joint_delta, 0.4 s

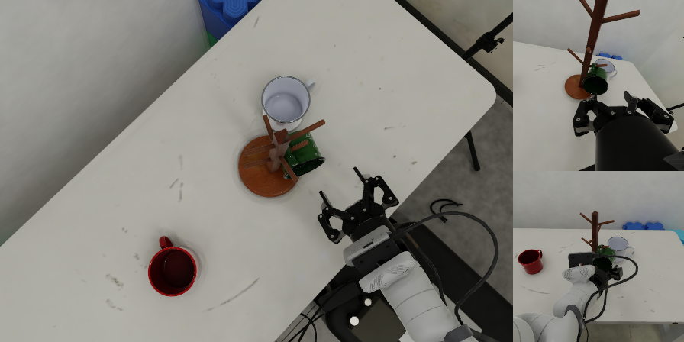R joints 100 113 143 -139 -117 -33 195, 438 -118 153, 85 -8 -51, 10 -94 33, 77. Camera 433 70 914, 13 -7 -99, -47 -88 0

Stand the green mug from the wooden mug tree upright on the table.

R377518449531429424527462
